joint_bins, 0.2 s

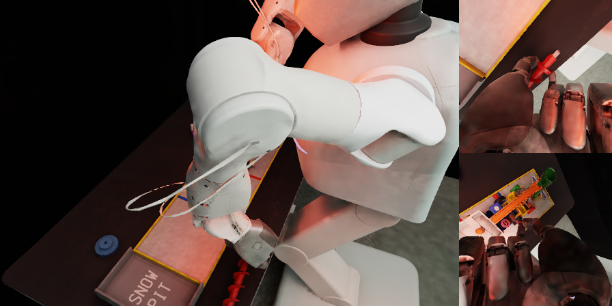R joints 152 -10 -54 125 -118 9 29, 300 -133 233, 40 -61 -68, 2 -74 67, 0, tips -43 -90 189, -43 -94 190, -28 -77 96, -8 -81 90, 9 -89 81. L joints 134 -38 -96 117 94 -39 -34, 192 285 49, 13 -51 -85, -99 -1 -15, 35, tips -54 71 196, -53 115 196, -29 79 95, -10 81 92, 9 87 82. Camera 94 682 765, 27 -68 -68, -93 -36 0

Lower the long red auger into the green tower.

128 128 128 128 128 128 128 0 128 128 128 128 128 128 128 128 128 128 128 128 128 128 128 152 134 124 144 132 121 123 0 128 128 128 128 128 128 128 128 128 128 128 128 128 128 128
